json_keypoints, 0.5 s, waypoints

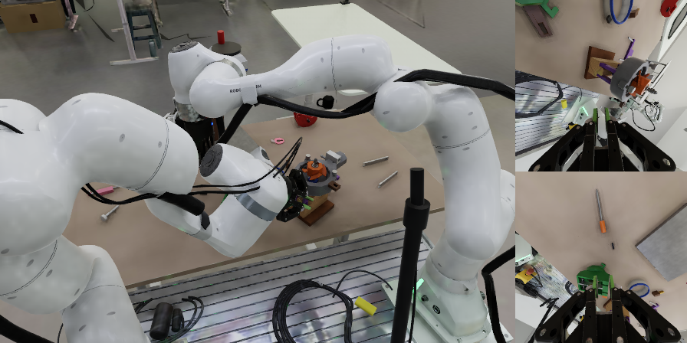R 407 148 143, -9 -4 -99, 85 -52 -6, 26. L 201 -73 144, 16 -70 -69, 59 -50 64, 18. Camera -397 231 834, 72 -21 -66, -28 -96 0
{"right": {"points": [418.5, 152.8, 262.6, 387.5, 160.3, 144.6, 426.7, 136.1, 141.8]}, "left": {"points": [182.2, 11.7, 227.5, 211.9, -82.2, 156.4, 189.8, -63.4, 132.4]}}

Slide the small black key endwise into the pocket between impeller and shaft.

{"right": {"points": [456.3, 174.7, 147.9, 433.6, 181.2, 28.0, 478.0, 166.7, 27.9]}, "left": {"points": [182.1, 11.7, 227.5, 211.9, -82.2, 156.4, 189.8, -63.4, 132.3]}}
